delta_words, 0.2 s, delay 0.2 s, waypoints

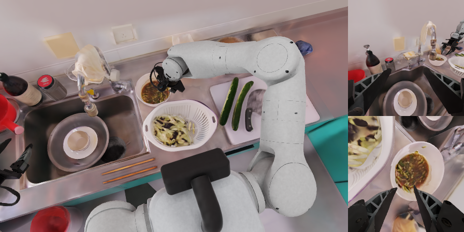R -38 821 487, -21 96 17, -76 -27 59, 45. L -526 678 184, 22 27 94, 97 1 -23, 82. Camera 1140, 0 92 39, 100 0 0

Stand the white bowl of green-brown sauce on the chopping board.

R right 23 up 5 near 2 tipnear 1 ccw 17 tipright 1 open 1 L away 1
